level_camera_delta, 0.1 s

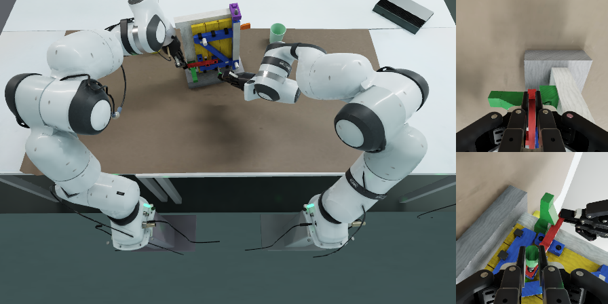R -26 893 731, -79 36 49, -48 -87 -14, 16. L -186 890 791, 27 96 7, -23 0 97, 10. Camera 1034, 0 92 40, 100 0 0

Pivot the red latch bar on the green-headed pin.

R495502517498500500484 L500500500500500500490
